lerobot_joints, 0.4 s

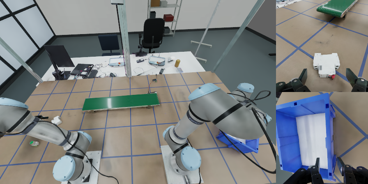R joints 23 -82 111 -127 -106 -204, 262 -839 174, -22 -22 -95, 66 69 -31, 44. L joints -15 -121 -99 -85 55 142, 393 755 61, 43 -61 -67, -82 -57 0, 88. Camera -74 -61 971, 64 -3 -77, -7 -100 -2
{"right_j1.pos": 22.7, "right_j2.pos": -81.8, "right_j3.pos": 111.2, "right_j4.pos": -126.8, "right_j5.pos": -106.0, "right_j6.pos": -203.9, "right_grip.pos": 50, "left_j1.pos": -14.9, "left_j2.pos": -121.3, "left_j3.pos": -99.3, "left_j4.pos": -85.2, "left_j5.pos": 55.3, "left_j6.pos": 141.8, "left_grip.pos": 100}

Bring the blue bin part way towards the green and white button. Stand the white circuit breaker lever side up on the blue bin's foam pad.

{"right_j1.pos": 21.1, "right_j2.pos": -79.2, "right_j3.pos": 116.6, "right_j4.pos": -135.4, "right_j5.pos": -105.7, "right_j6.pos": -205.9, "right_grip.pos": 50, "left_j1.pos": -17.5, "left_j2.pos": -122.8, "left_j3.pos": -103.9, "left_j4.pos": -77.9, "left_j5.pos": 53.9, "left_j6.pos": 139.3, "left_grip.pos": 100}
